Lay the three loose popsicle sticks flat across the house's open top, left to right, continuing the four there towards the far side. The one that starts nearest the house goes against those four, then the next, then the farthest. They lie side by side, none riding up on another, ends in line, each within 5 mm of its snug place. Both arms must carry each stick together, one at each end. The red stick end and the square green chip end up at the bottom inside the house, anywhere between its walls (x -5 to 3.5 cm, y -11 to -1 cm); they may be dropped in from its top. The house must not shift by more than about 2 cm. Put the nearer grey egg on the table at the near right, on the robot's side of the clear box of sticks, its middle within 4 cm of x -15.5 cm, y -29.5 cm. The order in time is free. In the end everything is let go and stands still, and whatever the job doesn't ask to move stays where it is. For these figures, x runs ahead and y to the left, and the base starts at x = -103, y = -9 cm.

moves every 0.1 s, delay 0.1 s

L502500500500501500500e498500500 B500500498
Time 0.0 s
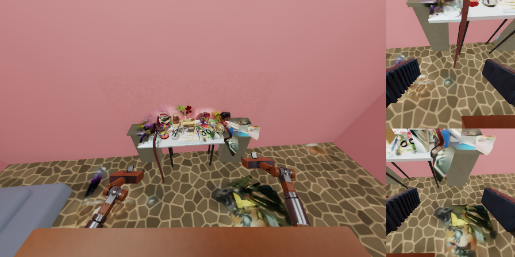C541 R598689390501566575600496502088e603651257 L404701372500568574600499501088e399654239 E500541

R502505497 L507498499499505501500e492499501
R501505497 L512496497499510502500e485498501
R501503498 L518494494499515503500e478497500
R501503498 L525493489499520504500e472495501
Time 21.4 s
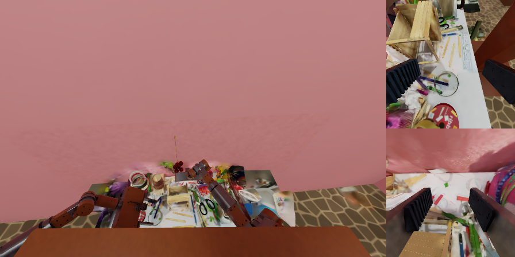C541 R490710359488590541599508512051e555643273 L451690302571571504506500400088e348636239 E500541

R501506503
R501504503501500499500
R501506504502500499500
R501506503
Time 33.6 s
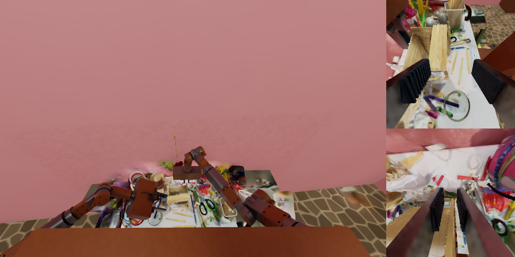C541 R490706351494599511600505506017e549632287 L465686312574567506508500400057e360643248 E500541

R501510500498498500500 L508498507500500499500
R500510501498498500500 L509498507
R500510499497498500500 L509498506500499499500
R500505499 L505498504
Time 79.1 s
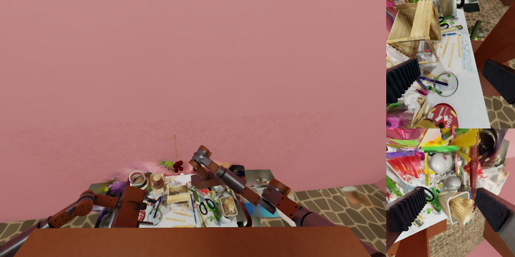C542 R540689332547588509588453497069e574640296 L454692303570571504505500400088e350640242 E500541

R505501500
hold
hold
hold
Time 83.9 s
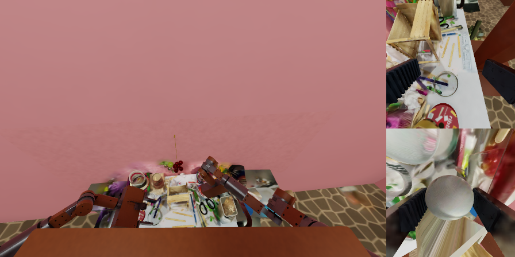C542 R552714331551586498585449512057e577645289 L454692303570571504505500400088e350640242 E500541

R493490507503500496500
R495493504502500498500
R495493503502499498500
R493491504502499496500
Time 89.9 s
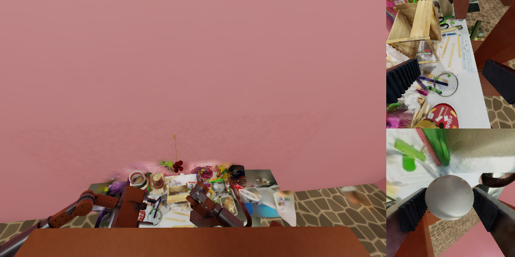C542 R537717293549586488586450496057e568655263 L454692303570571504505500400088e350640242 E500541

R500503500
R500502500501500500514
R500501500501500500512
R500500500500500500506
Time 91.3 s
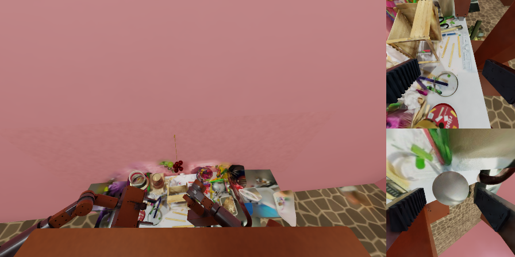C542 R534713293550586488586450496070e565654264 L454692303570571504505500400088e350640242 E500541

R494489501
R494491501
R495490501
R494488501
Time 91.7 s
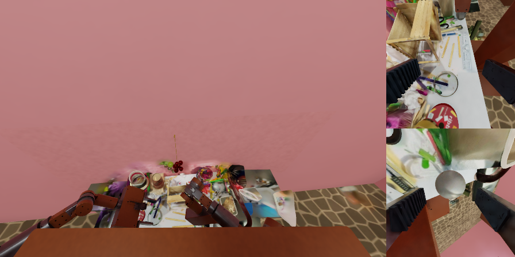C542 R532709293550586488586450496070e563653266 L454692303570571504505500400088e350640242 E500541

R494491501
R497496501
hold
hold
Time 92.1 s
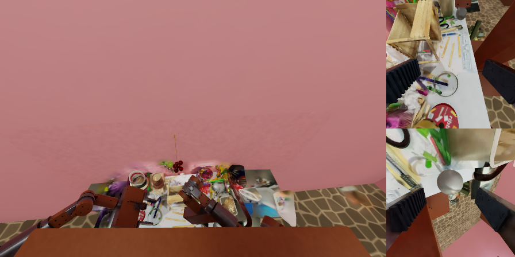C542 R530706293549586488586450496070e562652266 L454692303570571504505500400088e350640242 E500541

hold
R495502502504493502495 L501503500500501500495
R490503503508486505495 L503506500500502500495
R488503503508485506492 L503508501500502500495
R488504503508485505492 L503508501500502500495
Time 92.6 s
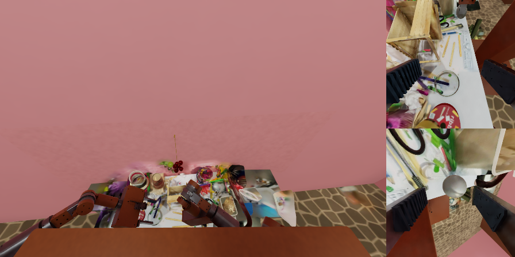C542 R527706295546589501589454504064e564654265 L454694304570571503504500400084e350641242 E500541

R489503503508485506492 L503507501500502500495
R489503502507484507492 L503507501500502500495
R489504502506485506492e513508484 L502507501500502500495
R489504503507485506492e514509481 L503507502500501500495
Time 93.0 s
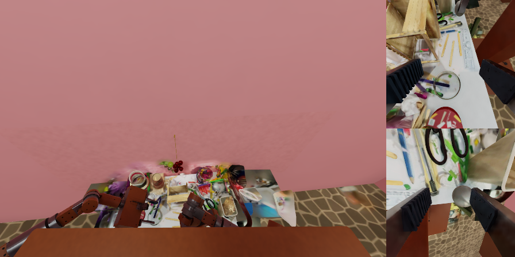C542 R522707297535591522590461520053e570656262 L455697304570571501501500400079e352642244 E500541

R489504501506485507492 L503508501500501500495
R489503501505484508492 L503507501500502500495
R489503502505485508492e521507483 L502507501500502500495
R490503503505485508492e520508478 L502507501500502500495
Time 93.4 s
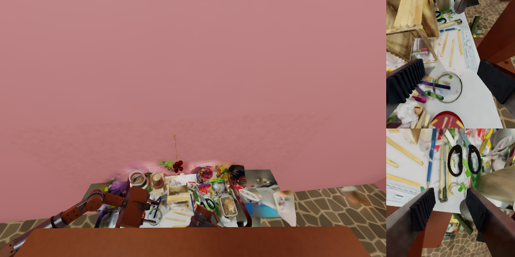C542 R516708298517592536587469538041e578659257 L456700305570571499499500400073e353643246 E500541

R490504500503485508492 L502507501500502500495
R491504501503484508492 L503507502500501500495
R490503502503484508492e525504485 L503508501500501500495
R491503502503485507492e522504480 L503507500500502500495
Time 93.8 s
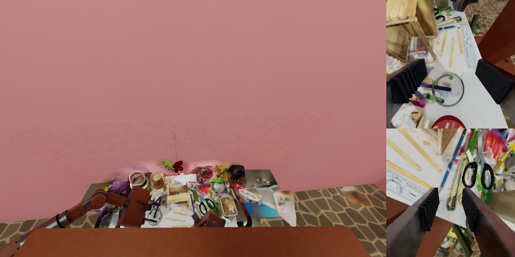C542 R510709299495590543579477557030e588661252 L457703305570571498496500400068e354643248 E500541

R491505500502485508492 L502507501500502500495
R491504501502485508492 L502507501500502500495
R493504502502485508494e526499495 L503507501500501500495
R491503503501484508500e523499493 L503507501500501500495
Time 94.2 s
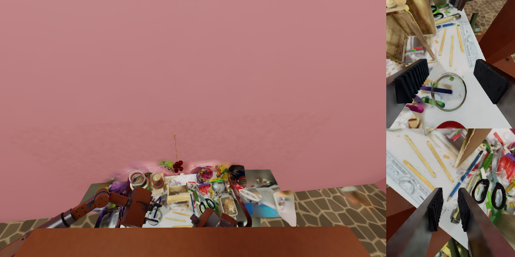C542 R505710300472586542565485574019e599661249 L458706305570571496494500400062e356644249 E500541

R492505501500484508500 L503507501500502500495
R492504503501485508500 L503506501500502500495
R493504504500485507500e520496509 L502506501500501500495
R492504503500485507500e515496507 L502506501500501500495
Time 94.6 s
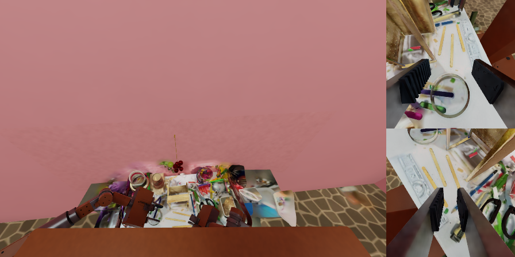C542 R499711299452581533546492588018e609660251 L459709306570571494492500400057e358645251 E500541

R496503501500492505500 L502504501501501500495
R496502502499492504500 L502504501501501500495
R494502502499489505500e506498508 L501505500500501500495
R496503504500490504500e503499502 L502504500500501500495
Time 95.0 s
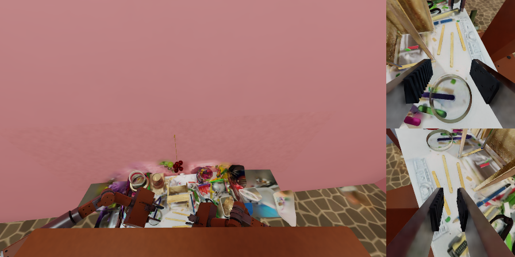C542 R496711300440576523531496595018e614658255 L460710306570571493490500400052e359646251 E500541

R495503502499493504500 L502504500500501500495
R495502502499493504500 L502504500500501500495
R496503502500493503500 L502504501500501500495
R496502503500494502500e494503495 L501504501500501500495
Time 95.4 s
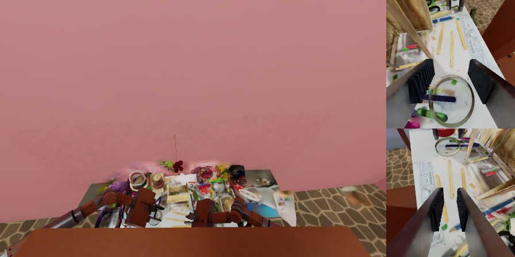C542 R494712300433572514519499598018e615657258 L460712306570571492489501401046e360646252 E500541

R498502501500496502500e491506487 L501502500500500500495
R498502501 L502502500500500500495
R498504500 L502504500500500500495
R498504501 L502504500500500500495
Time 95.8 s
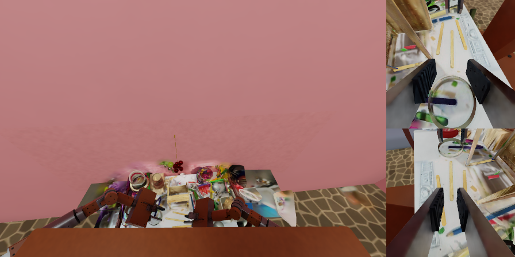C542 R493713301430571511515499599018e614658256 L461713306570571492488500401041e361646253 E500541

R497503500499499500500e490504491 L502503499500500500495
R497503500e489505489 L503503499500500500495
R496503501 L503504500500500500495
R497503500 L503503500500500500495
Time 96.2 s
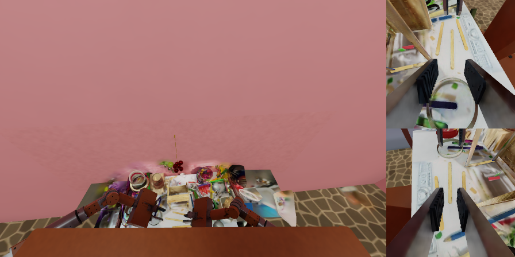C542 R491714302430571510514499599018e611659254 L462714306570571492488500401035e362647253 E500541

R498503500500499500500 L502503500500500500495
R498504500 L502504500500500500495
R497504501e494502495 L502504499500501500495
R498502501e494503493 L502502499500501500495
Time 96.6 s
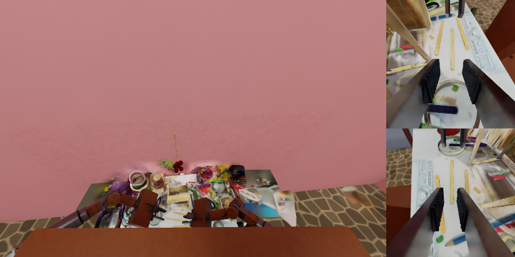C542 R490716301430571509513500599018e610659254 L463716306570571492488500401030e363648253 E500541

L501501500500500500495
L500500500500500500495
L500500500500500500495
L500501500500500500495
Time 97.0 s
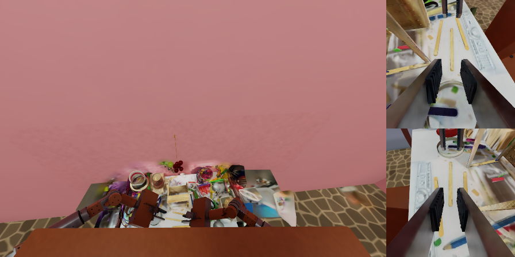C542 R490715302430571510513500599018e608660253 L463716306570571491488500401024e363648253 E500541

L500501500500500500495
hold
hold
hold
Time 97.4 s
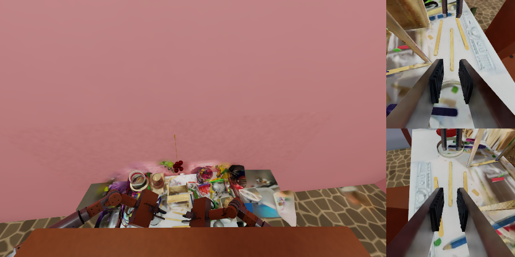C542 R490716302430571510513500599018e608660253 L463716306570571491488500401020e363648253 E500541

hold
R500504499 L502503499
R500507500 L504505499
R500506500 L504504499
R500505500 L503504499
R499505500 L503505499
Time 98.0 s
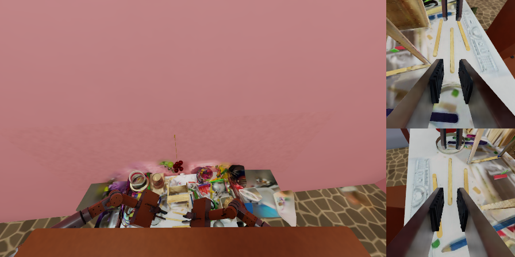C542 R490718302430571510513499599018e608660253 L465717306570571492488500401020e364649253 E500541

R499506500 L503505499
R499505500 L503504499
R498504500e495502494 L503504499
R498504500e495502493 L503504499
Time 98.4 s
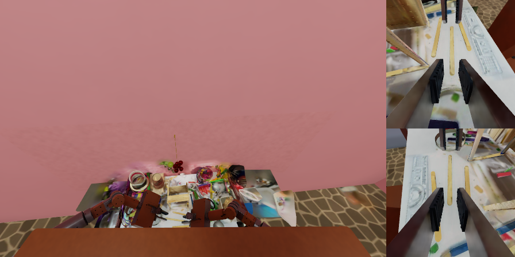C542 R490720302430571510513499599018e607660252 L466719305570571492488500401020e366649253 E500541

R498503499 L503503499
R498502500 L502502500
R498502501 L502502500
R498503500 L502503500
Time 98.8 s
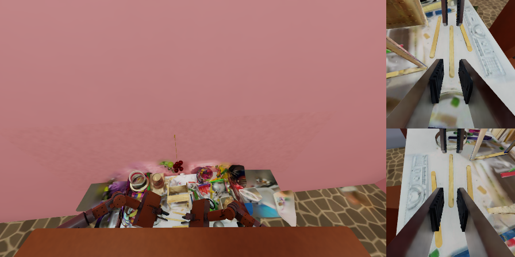C542 R489721302430571509513500599018e605660251 L467720305570571491488500401020e367650253 E500541

R498504500 L502504500
R497503500 L502504499
R498502500 L502503499
R499503500 L502502500
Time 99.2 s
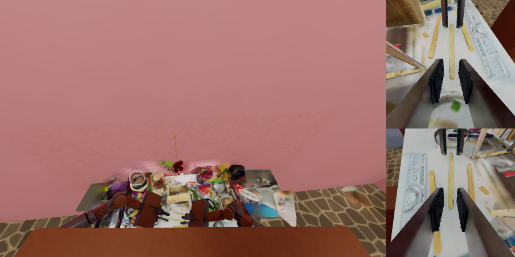C542 R488722302430571509513500599018e605660251 L468721305570571492488500401020e368650253 E500541

R499503501 L502503500
R499503500 L501503500
R498504500 L501503500
R499502500500500501495 L501502500500500500495
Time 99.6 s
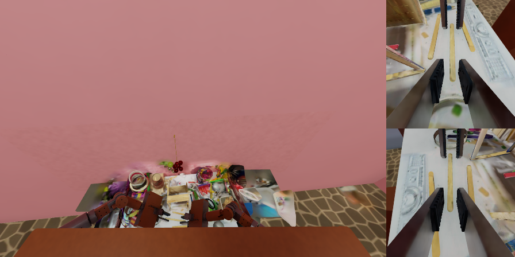C542 R487722302430570509513500599017e604660251 L468722305570571492488500401019e368651253 E500541

R500500500500500500495 L500500500500500500495 B500500500
R500500500500500500493 L500500500500500500493
R500503501500500500494 L500502499500500500493
R500502500500500500495 L500501500500500500494
